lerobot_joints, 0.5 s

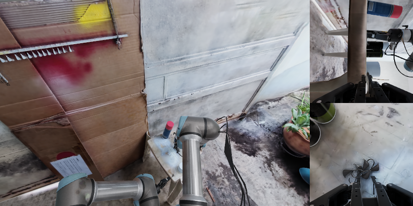R joints 83 -7 78 -156 -86 -69, 632 -228 19, -9 8 -99, -88 47 12, 25. L joints 15 42 57 -272 -68 -275, 360 -136 19, 60 -79 -11, 10 -6 99, 8. Camera -40 -14 1371, 68 -1 -73, -2 -100 0
{"right_j1.pos": 83.2, "right_j2.pos": -6.5, "right_j3.pos": 78.4, "right_j4.pos": -156.4, "right_j5.pos": -86.2, "right_j6.pos": -68.6, "right_grip.pos": 29, "left_j1.pos": 14.8, "left_j2.pos": 41.7, "left_j3.pos": 56.9, "left_j4.pos": -271.6, "left_j5.pos": -68.0, "left_j6.pos": -274.8, "left_grip.pos": 10}

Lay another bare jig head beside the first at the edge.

{"right_j1.pos": 83.2, "right_j2.pos": -5.7, "right_j3.pos": 77.7, "right_j4.pos": -156.6, "right_j5.pos": -86.2, "right_j6.pos": -68.6, "right_grip.pos": 0, "left_j1.pos": 15.8, "left_j2.pos": 41.0, "left_j3.pos": 63.7, "left_j4.pos": -276.5, "left_j5.pos": -70.1, "left_j6.pos": -274.7, "left_grip.pos": 52}
